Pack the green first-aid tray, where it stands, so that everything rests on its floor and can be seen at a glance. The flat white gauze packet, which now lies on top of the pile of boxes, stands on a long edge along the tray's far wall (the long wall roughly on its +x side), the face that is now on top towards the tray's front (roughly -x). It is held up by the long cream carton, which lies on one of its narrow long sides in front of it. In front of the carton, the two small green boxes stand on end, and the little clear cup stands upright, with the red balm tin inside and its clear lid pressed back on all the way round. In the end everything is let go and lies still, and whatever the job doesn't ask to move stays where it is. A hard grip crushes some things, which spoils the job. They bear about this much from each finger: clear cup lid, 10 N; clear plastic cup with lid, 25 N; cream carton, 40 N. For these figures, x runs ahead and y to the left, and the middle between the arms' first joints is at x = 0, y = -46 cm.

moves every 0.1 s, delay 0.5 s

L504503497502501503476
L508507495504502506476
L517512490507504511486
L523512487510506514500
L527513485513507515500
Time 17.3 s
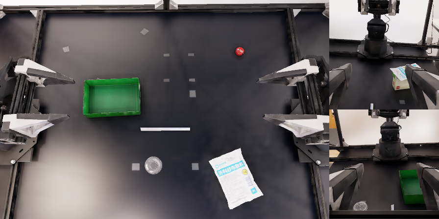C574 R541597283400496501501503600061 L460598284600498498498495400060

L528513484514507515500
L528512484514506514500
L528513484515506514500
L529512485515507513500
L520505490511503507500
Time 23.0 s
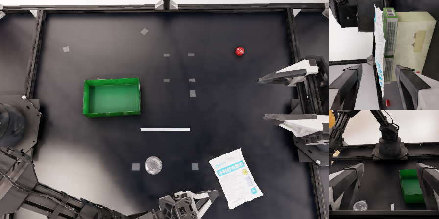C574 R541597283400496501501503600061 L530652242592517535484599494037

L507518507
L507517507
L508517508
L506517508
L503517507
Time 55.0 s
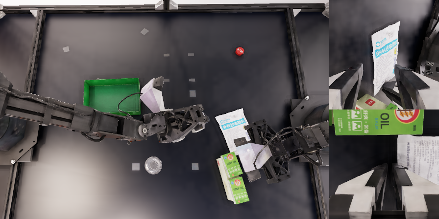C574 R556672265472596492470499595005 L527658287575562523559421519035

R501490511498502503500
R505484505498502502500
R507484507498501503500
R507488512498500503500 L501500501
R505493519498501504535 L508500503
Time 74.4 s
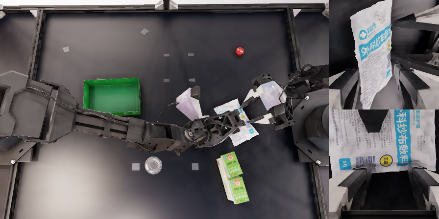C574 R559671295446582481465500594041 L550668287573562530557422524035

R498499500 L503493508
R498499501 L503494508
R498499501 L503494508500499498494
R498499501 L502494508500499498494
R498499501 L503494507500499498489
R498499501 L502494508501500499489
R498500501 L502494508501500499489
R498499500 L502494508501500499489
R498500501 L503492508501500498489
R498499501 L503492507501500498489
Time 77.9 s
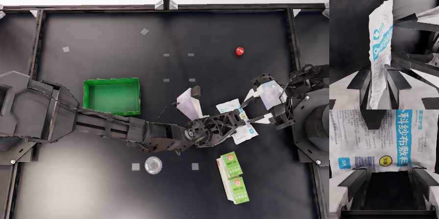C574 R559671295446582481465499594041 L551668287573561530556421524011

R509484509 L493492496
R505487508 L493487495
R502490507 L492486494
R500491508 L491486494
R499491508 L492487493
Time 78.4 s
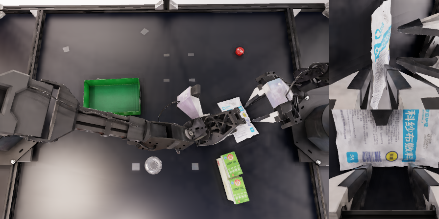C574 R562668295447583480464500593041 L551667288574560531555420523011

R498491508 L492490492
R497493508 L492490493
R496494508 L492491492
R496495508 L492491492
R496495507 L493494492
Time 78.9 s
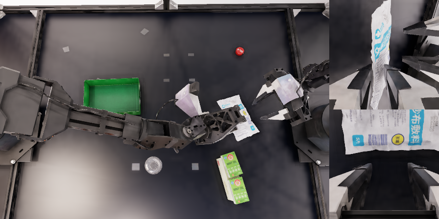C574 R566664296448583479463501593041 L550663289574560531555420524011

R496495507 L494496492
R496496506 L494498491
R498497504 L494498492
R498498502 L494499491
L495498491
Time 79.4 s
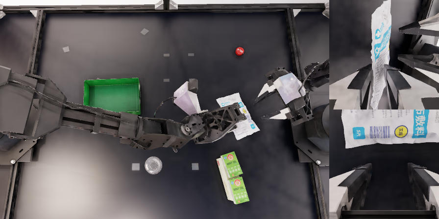C574 R566664296448583479464501593041 L549659289574560531555420524011

L496498493
L498500496
hold
hold
hold
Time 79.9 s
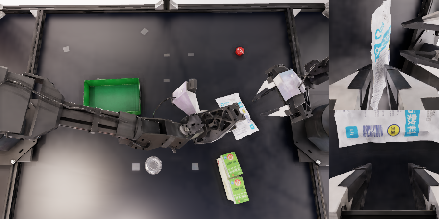C574 R566663298447582480465499594041 L548658288574560531555420524011

L496496501501503500500
L493492502503506500500
L487484505507512500500
L481480508509516499500
L476479512510518500500
L473480513510519501500
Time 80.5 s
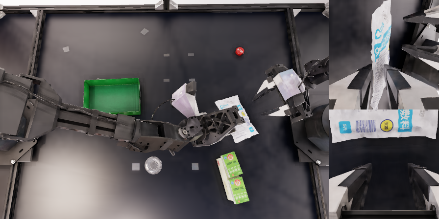C574 R565662298446582481465499594041 L547658287574560530556420523011

L471484513510520502500
L469487512510520502500
L467489512510520503500
L465491511509520504500
L464492511509519505500
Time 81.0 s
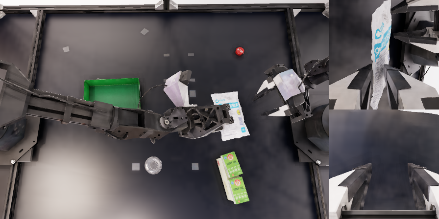C574 R565662298446582480465499594041 L540650288580557520558418502011

L464495512510519506500
L463496513511519508500
L462499513512519509500
L462501513512518509500
L462503513512517510500
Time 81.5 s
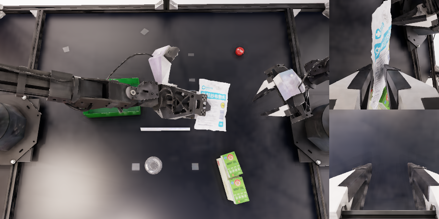C574 R565662298447582480465500594041 L526641292583556503554421472011

L462503513512516511500
L463504512512515512500
L464506513512514513500
L465508512512514514500
L465508513511512514500
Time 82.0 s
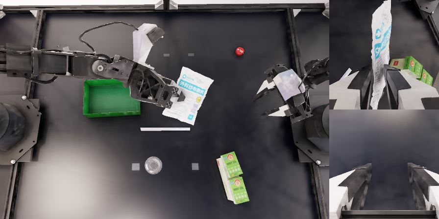C574 R565662298446582480465500594041 L509636297577563490548433443011

L466509513511512515500
L467510512511512516500
L468511512512511516500
L471509513512510516500
L472510513511510517500
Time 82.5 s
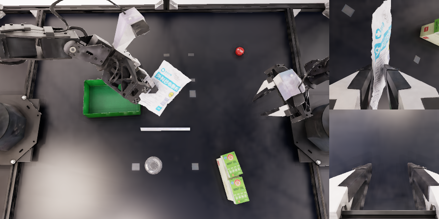C574 R565662298446582480465500594041 L493634302564576488539454420011

L473511512510509518500
L475510512510509517500
L479510511510509517500
L483510508509508516500
L489510505506506513500
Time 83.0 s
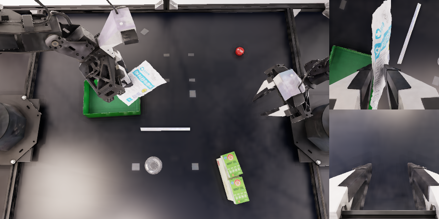C574 R565662298446582480465500594041 L478635306544590494530479407011

L492512504504505512500
L494512505504504511500
L496513504503503510500
L497513503503503510500
L499512503502502508500
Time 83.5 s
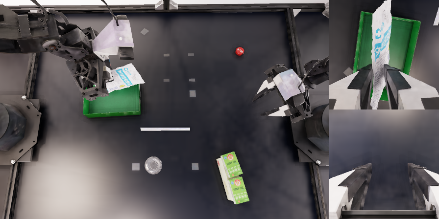C574 R565662298446582480465500594041 L466637311523597504519500402011

L499513502501502508500
L499513503502502509500
L500512502502502508500
L501511500500501506500
L504509500499500504500
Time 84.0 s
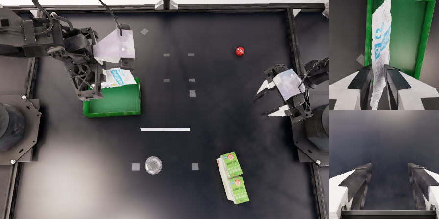C574 R565662298446582480465500594041 L461639312510599511511510401010

L504509501499499503500
L504508501
L504509501499499503500
L503506501
L502503501
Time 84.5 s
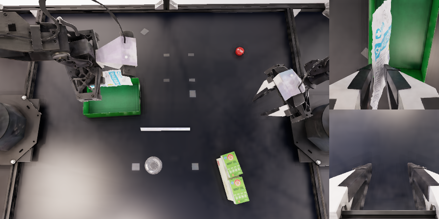C574 R565662298446582480465500594041 L459641313504599514507514401010

L502501500
hold
hold
hold
hold
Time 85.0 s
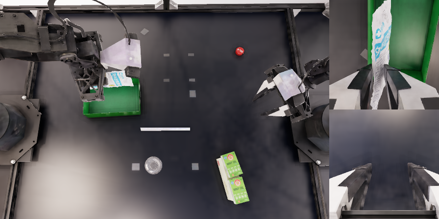C574 R565662298446582480465500594041 L460642313502599513506513401010

hold
L497512505
L495521509500499499500
L492527511
L490525510
L492522508
L493518506
L494516505
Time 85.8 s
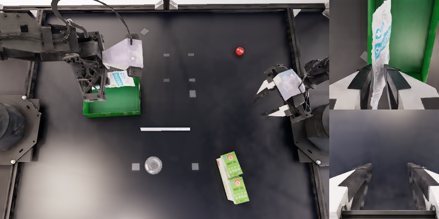C574 R565662298446582480465500594041 L461644314502599513507513401010

L494514504
L494513504
L493512504
L493512504
L493512503
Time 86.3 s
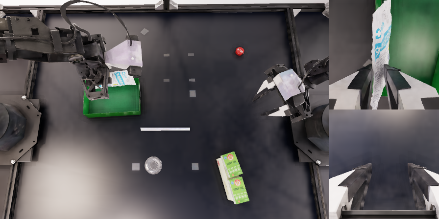C574 R565662298446582480465500594041 L460652317503599513509513401010

L494509501
L494506500
L493505500
L493505500
L494504500
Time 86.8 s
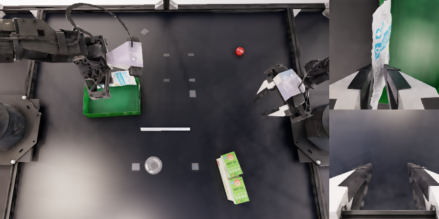C574 R565662298446582480465500594041 L460656319503599514509513401010

L495503500
L497501501
hold
hold
hold
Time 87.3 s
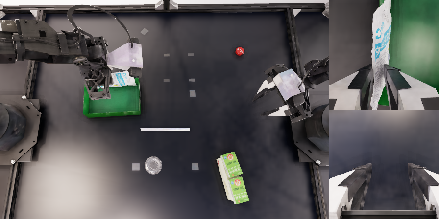C574 R565662298446582480465500594041 L459657319503599513508513401010

R499498497500496500512 L499500500500500500514
R497494495500493500512 L500500500500500500512
R493490489500485500506 L500494501500500500507
R489487484500480500500 L500488502
R488487482500478499500 L500473506
R488487481500477499500 L502459509500500497500
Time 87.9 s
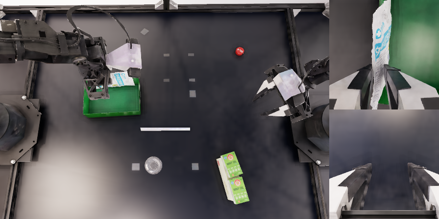C574 R565662298447582480465500594043 L458658319502599513508513401012

R492492487500484500500 L503466508500500496500
R493493489500486500500 L497469512497501493500
R491493488500484500500 L490468515495503490500
R491493487500484500500 L489467518495502489500
R492493486500485500500 L484472519495501488500
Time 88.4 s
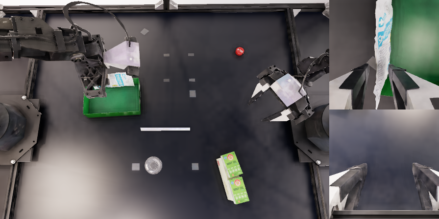C574 R562658292453582468443499582052 L457654320500599512507512401021

R492493486500484500500 L482475521495502486500
R491493486500484500500 L478478522495502485500
R491493486500484499500 L474483522496501485500
R491493486500484500500 L473486522497500485500
R491493487500484500500 L473487523498500485500
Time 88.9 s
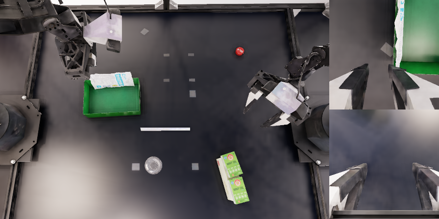C574 R558655287461582458426500567052 L452642326510599506503506400021

R489492484500481500500 L477492520498499487500
R488492481500478500500 L481496517498499488500
R486492479500476501500 L490498509498499492500
R487492479500476500500 L497498504498499496500
R486492480500477501500 L503499498
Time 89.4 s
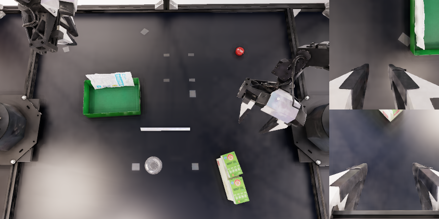C574 R555652281472582451414500551052 L443634336529596501499501400021

R488494481500479501500 L504499498
R491495486500484501500 L504499499
R492496489500487500500 L504499499
R492496490500488501500 L503499500
R494497490500489501500 L502500500
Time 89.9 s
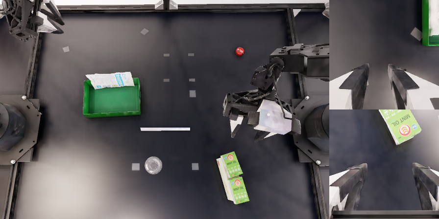C574 R549649273491582444402501518052 L434633343541591500500500400021

R495497491500490501500 L502500500
R495497493500492501500
R495497493500492501500 L501499501
R496498493500492501500 L501499501
R495497492500492501500
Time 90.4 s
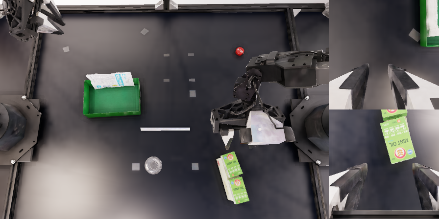C574 R545649267503582443400501495052 L435633343542591499500499400021

R497497495500494501500
R498497498500497501500
R500497499
R500497500
R500497499
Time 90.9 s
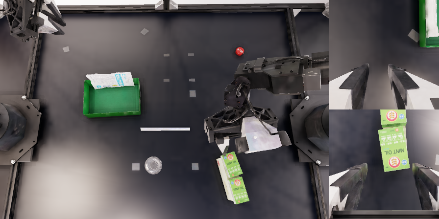C574 R543649264510582443401501484052 L435633343542591499499499400021

R500497499
R499497500
R499497500
R500498500
R500498500
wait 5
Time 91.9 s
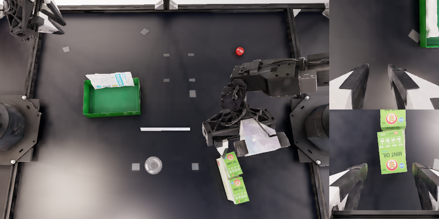C574 R542649264512582444402501481052 L435633343542591499499499400021

R497508501500494500500
R495514502500490500500
R495516502500490499500
R498516500500494498500
R499514498
R500513498
R500512498
R502512498
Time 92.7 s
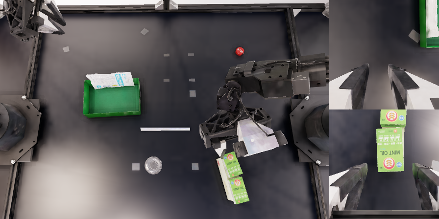C574 R541650264515582445404499473052 L435632343542591499499499400021

R504512497
R505513497
R505511498
R504508498
R504506498
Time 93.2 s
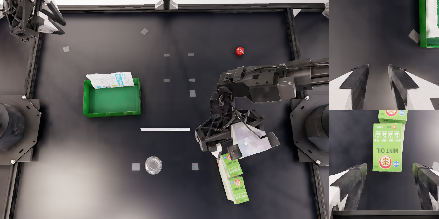C574 R540655264517582446405499469052 L435632343542591499499499400021

R505505498
R504505499
R504505499
R503504500
R502503500
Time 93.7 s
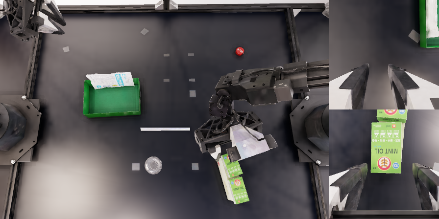C574 R540657263517582446405499469052 L435632343542591499499499400021

hold
hold
hold
hold
hold
R500500500500500501474
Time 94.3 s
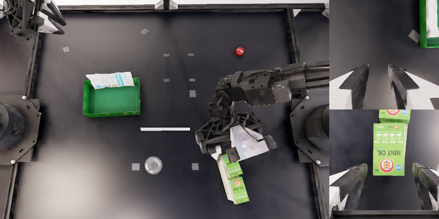C574 R541658263518582445405500469052 L435632343542591499499499400021

R500500500500500500474
R500500500500500500486
R500499500500500500492
R499499500500500500492
R499499500500501500492
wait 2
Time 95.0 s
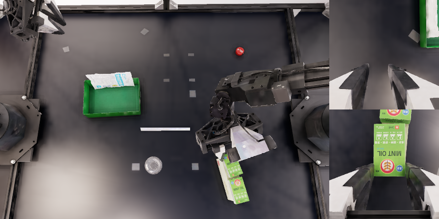C574 R541658262518582445405500469034 L435632343542591499499499400021

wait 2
R499492501501500501490
R499485501
R495480503506497506490
R490478505510495510490
R487481506513493514490
R484485508515493515490
R482488510516493516490
R481489510516493516490
R479489511517493517490
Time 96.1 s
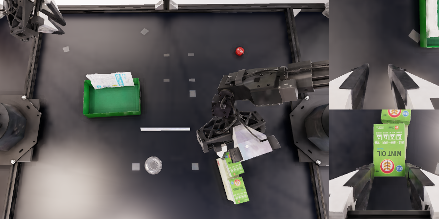C574 R541655263517584448405500469034 L435632343542591499499499400021

R478489511517493517490
R477489511517493517490
R475489512516493517490
R475489512516492517490
R474489513516492517490
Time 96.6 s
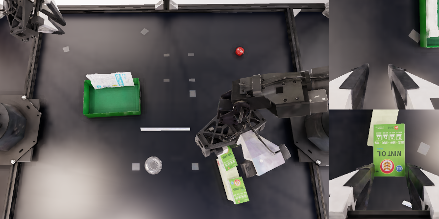C574 R535650267503595470410489458034 L435633343542591499499499400021

R474489514516492517490
R474490514516492516490
R473491514516491516504
R474492514516490516500
R473492514515490516500
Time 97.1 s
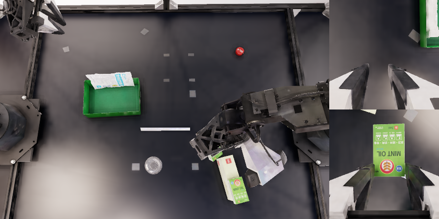C574 R526648272483598493418482446033 L435633343542591499499499400021

R472494515515490515500
R470495516515488515490
R469497516515487514490
R467497517515486514504
R466498520514486513500
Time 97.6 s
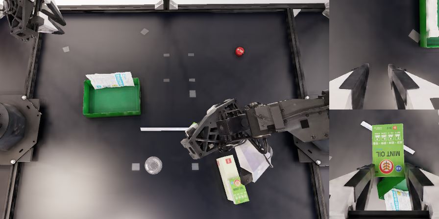C574 R515644279461591512430479432033 L435633343542591499499499400021

R464498521514485512500
R463500522513484511500
R462500523512483511500
R459497521511481510500
R471496515508486507500
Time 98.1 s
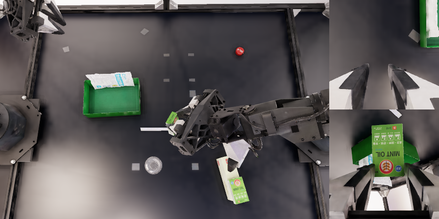C574 R502642285439576521447481417033 L435632343542591499499499400021

R472497514507486506500
R469497513507484505500
R473497513506486504500
R477498514505488503500
R479499511505488503500
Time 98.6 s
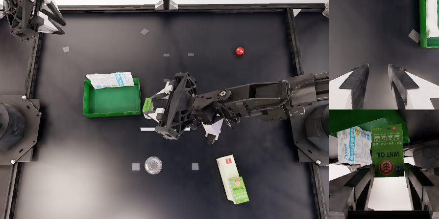C574 R487643295424563517469489406033 L435632343542591499499499400021

R481499509505489502500
R484498508504491502500
R486497507504492502500
R489496506503495501500
R491496505503495501500
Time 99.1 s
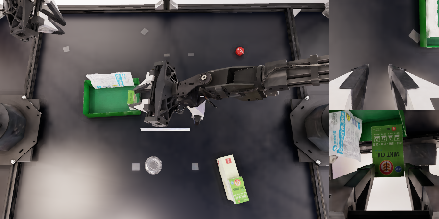C574 R478644299419559508486494401033 L435632343542591499499499400021

R491495505503495501500
R491496506503495501500
R490497507503495501500
R492496506502496502500
R495496504502497502500
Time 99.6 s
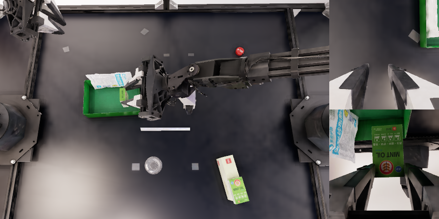C574 R472647302419558500498498400033 L435632343542591499499499400021

R497494503
R497493502
R497493502
R497492503
R498494502
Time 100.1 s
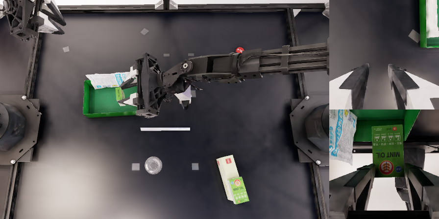C574 R469648303419558496504499400033 L435632343542591499499499400021

R499496501
R499497501
R499497501
R500498501
R500498499
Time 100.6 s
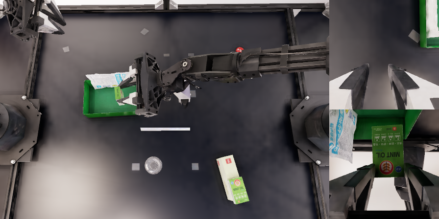C574 R468647304418558496505500400033 L435632343542591499499499400021

R500498500
R500498500
R500498500
R500498499
hold
R500498499
hold
R504504497497500499500
R508508493495500499500
R508517493496500499500
R507522495
R504524496
R504528495497501497500
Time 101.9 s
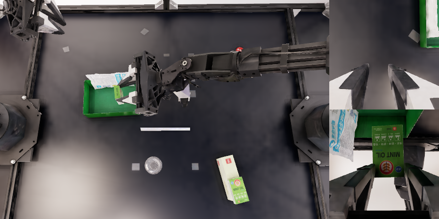C574 R468647304418557496505501400033 L435632343542591499499499400021

R504525494497500497500
R505525495498500497500
R505524493498499497500
R504523494498500497500
R504520494498500497500
